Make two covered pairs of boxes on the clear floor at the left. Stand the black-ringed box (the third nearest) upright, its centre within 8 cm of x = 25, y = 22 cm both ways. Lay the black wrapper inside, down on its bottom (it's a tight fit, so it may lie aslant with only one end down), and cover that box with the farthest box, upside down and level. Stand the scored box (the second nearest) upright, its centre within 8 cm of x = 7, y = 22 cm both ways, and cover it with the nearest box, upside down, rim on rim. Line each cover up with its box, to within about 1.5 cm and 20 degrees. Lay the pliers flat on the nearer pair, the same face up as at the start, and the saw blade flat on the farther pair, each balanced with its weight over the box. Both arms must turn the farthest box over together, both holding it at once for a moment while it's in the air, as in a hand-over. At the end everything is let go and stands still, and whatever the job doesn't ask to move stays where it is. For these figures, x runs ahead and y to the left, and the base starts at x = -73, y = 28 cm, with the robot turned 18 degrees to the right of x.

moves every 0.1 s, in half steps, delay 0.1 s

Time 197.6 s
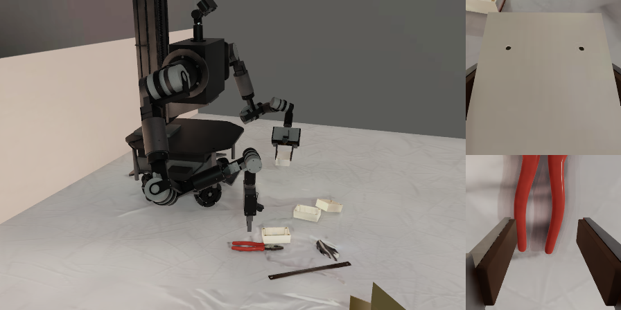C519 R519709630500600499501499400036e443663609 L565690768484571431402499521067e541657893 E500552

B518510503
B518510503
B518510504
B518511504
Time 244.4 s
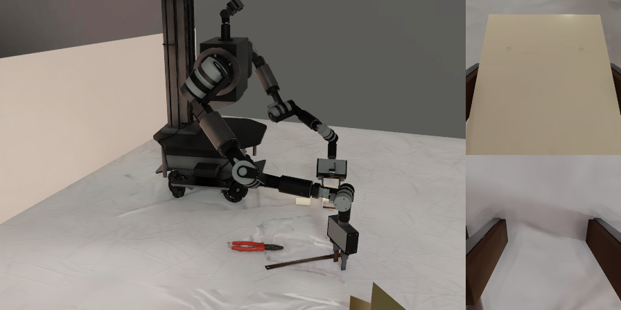C519 R601732601501600500527500404048e518650617 L617718726488570430401500516067e578642843 E500552

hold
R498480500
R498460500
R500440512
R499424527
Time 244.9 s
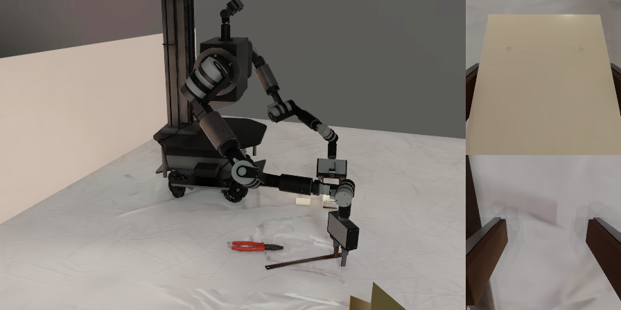C519 R600724602500600500527500404048e517650617 L617718726488570430401500516067e578642843 E500552

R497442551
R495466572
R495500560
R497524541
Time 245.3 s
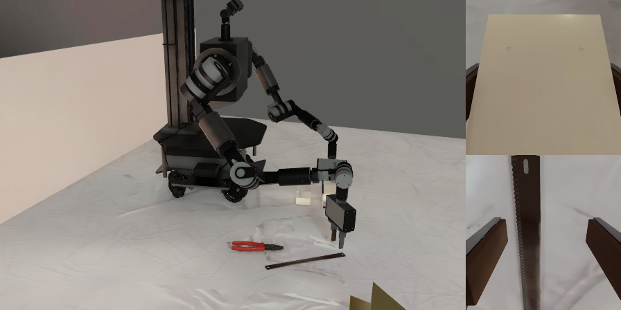C519 R600717614500600500527499404048e516651618 L617718726488570430401500516067e578642843 E500552

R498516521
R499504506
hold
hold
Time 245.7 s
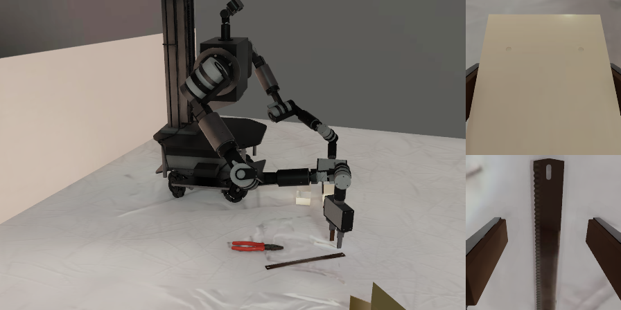C519 R599719617500600500528499404048e515653620 L617718726488570430401500516067e578642844 E500552

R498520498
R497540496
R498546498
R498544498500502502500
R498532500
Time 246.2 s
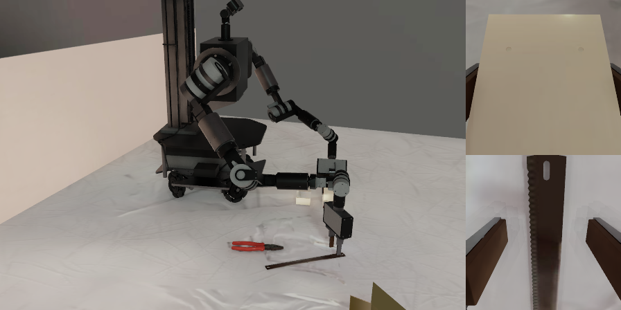C519 R599728616500600500526500404048e515654621 L617718726488570430401500516067e578642844 E500552

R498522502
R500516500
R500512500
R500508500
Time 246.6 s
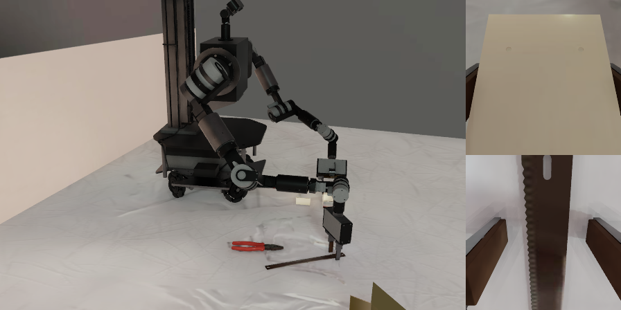C519 R599732616500600500526500403048e515654622 L617718726488570430401500516067e578642843 E500552

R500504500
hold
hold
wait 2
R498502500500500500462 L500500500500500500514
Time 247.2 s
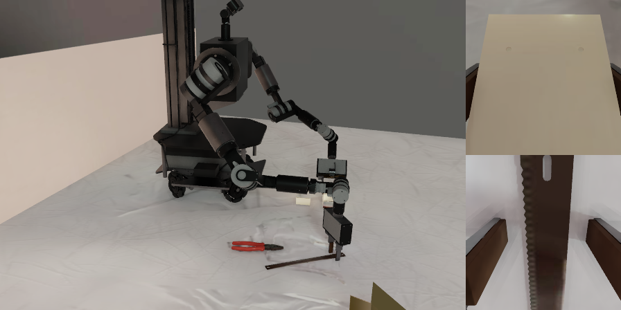C519 R599732616500600500526500403048e515655622 L617718726488570430401500516068e578642843 E500552

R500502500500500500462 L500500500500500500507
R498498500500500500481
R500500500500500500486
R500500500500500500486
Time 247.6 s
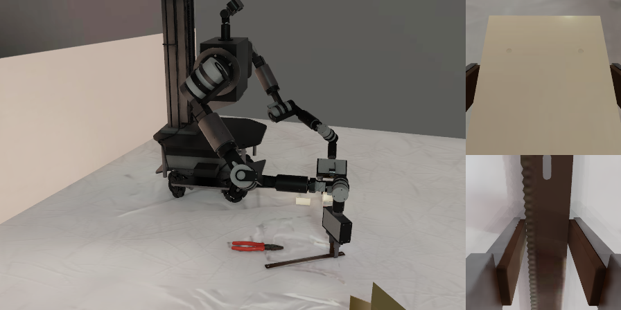C519 R599732616500600500526500403025e515655622 L617718726488570430401500516074e578642843 E500552

R498492500500500500486
hold
hold
hold
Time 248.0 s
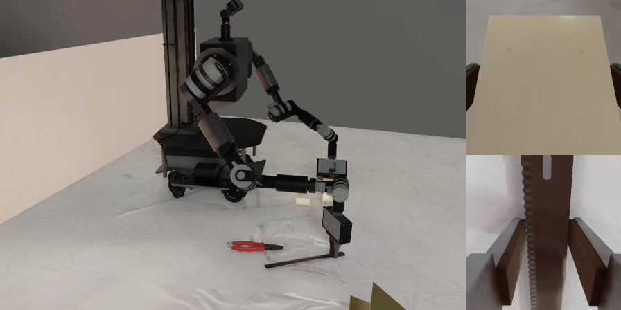C519 R599731616500600500526500404025e514654622 L617718726488570430401500516074e579642846 E500552

R500480500 L503482518
R500460500 L507464535
R502436500 L509452559
R502416500 L510440575
R506404519500516498490 L512436595
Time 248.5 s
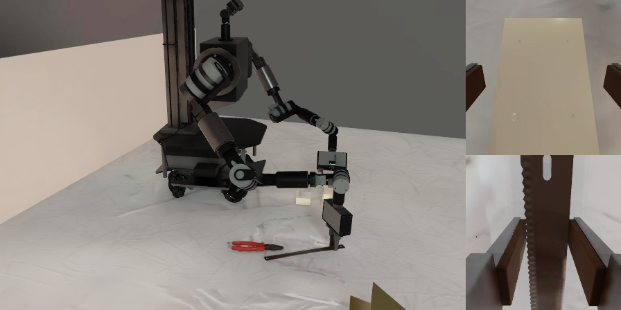C519 R598718616499600500526500403025e515653621 L619707737488570430401499516074e580646859 E500552

R507400539500530498490 L514434607
R507432560500544500490 L513436614e494518601
R507468572500554500490 L511438614e491514595
R507488578500556498490 L511440612
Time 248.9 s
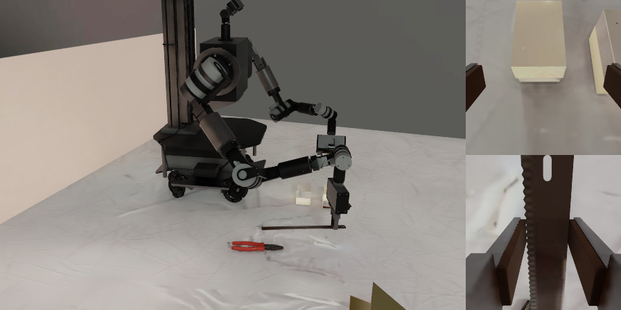C519 R599703627499600500493499400025e519654626 L621693761488570430401500517074e582648881 E500552

R506496578500556498490 L513440612
R505498579502556500490 L510448598
R505498579502556500490 L510456584
R505498580500556500490 L506466566
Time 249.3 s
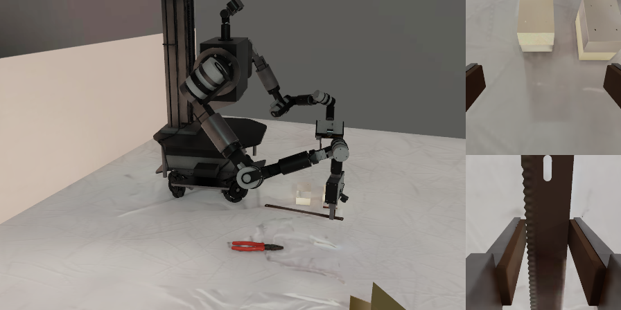C519 R600703644500600500451500413025e522657640 L623681782488570430401500517074e582646898 E500552

R505498580500556500490 L505474550e494496534
R504498579502556500490 L503486526e494502513
R502498579502556500490 L501496506
R503498581500556500490
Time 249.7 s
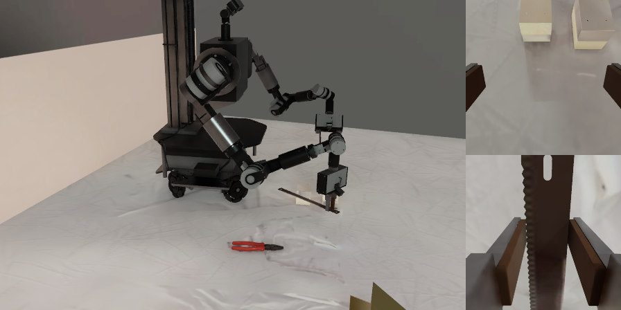C519 R601702660500600500418500443025e524659656 L624678788488570430401500516074e581645904 E500552

R505498580500556500490
R505498580500556500490
R504498579502556500490
R502498579502556500490
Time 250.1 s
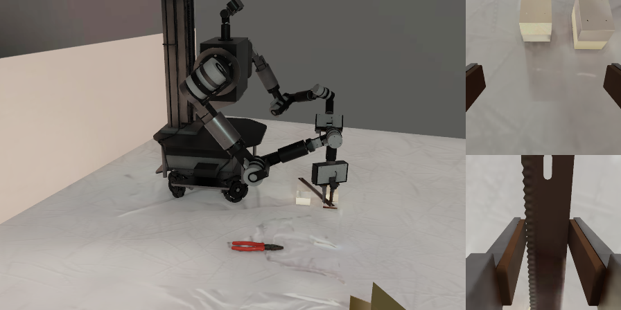C519 R602702676500600500401500484025e524659672 L624678788488570430401500516074e581645904 E500552

R503498581500556500490
R505498580500556500490
R504498579502556500490
R503512571502550500490
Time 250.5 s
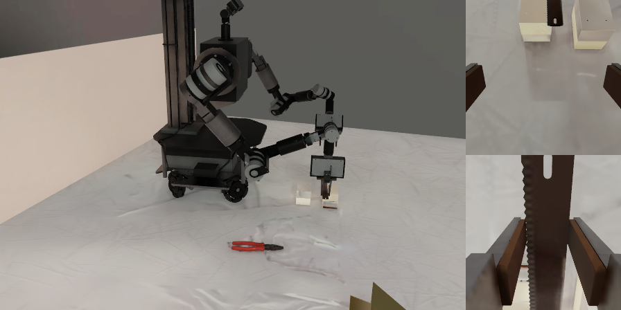C519 R603702693500600500404500528025e524657687 L624678788488570430401500516074e581645904 E500552

R502526565500544502490e496494531
R500538545500528502490e494502503
R500546520500514500490
R498538509500506500490
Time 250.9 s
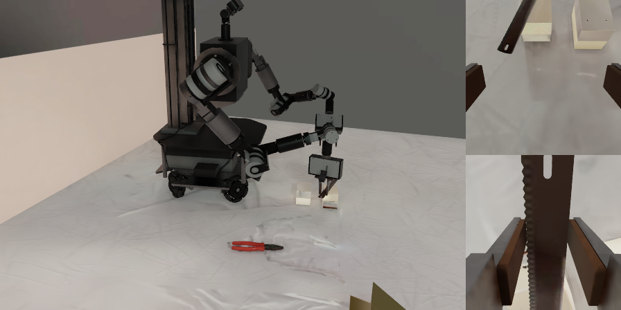C519 R603709702500600500413500549025e523656692 L624678788488570430401500516074e581645904 E500552

R499526504
R500516500e502508475
R498510500e504508469
R501506496
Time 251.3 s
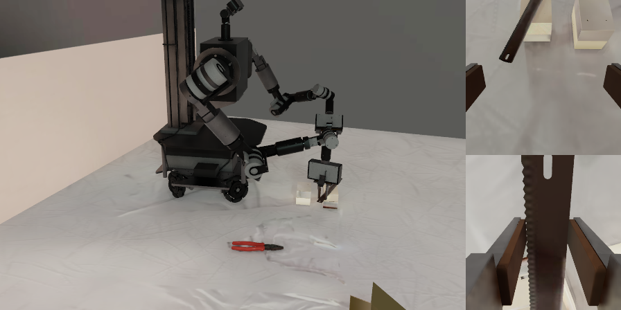C519 R603713703500600500413500550025e522657691 L624678788488570430401500516074e581645904 E500552

hold
hold
hold
R500500500500500500540
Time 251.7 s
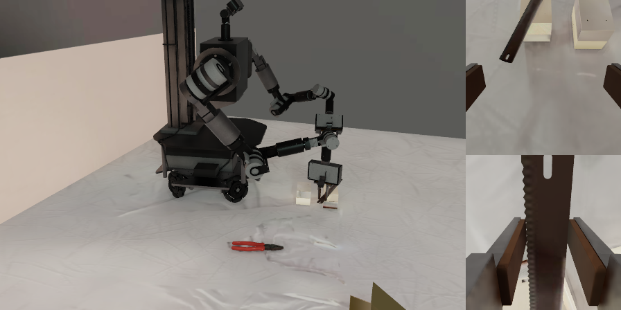C519 R603714703500600500413500550025e523658689 L624678788488570430401500516074e581645904 E500552

R500500500500500500540
R500500500500500500532
R500500500500500500511
hold
